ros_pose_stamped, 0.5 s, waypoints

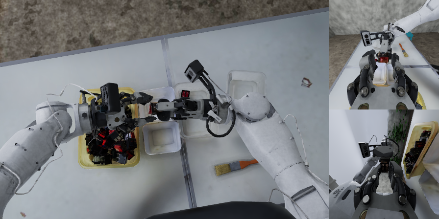R 413 -20 182, 18 97 14, 1 14 -99, 21. L 412 1 191, -1 -100 -6, -100 1 0, 41. Camera 204 2 1078, 22 -4 -97, -18 -98 0
right_pose: {position: {x: 0.4127, y: -0.0205, z: 0.1815}, orientation: {x: -0.652, y: 0.065, z: -0.066, w: 0.752}}
right_gripper: {position: 0.0208}
left_pose: {position: {x: 0.4120, y: 0.0012, z: 0.1914}, orientation: {x: 0.511, y: -0.520, z: 0.482, w: 0.486}}
left_gripper: {position: 0.0408}

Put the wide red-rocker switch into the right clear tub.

right_pose: {position: {x: 0.4115, y: -0.0526, z: 0.1751}, orientation: {x: -0.682, y: 0.064, z: -0.070, w: 0.725}}
right_gripper: {position: 0.0074}
left_pose: {position: {x: 0.4099, y: 0.0184, z: 0.1877}, orientation: {x: 0.530, y: -0.539, z: 0.453, w: 0.472}}
left_gripper: {position: 0.0420}
